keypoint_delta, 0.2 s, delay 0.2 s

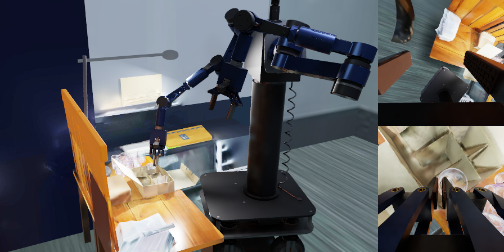R -176 866 1799, -11 93 -36, -99 -6 16, 6. L 107 420 1268, -29 96 -5, -69 -17 70, 75. Camera 949, 0 34 94, 100 0 0

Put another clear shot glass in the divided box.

R500500500520502497480500504 L500500500
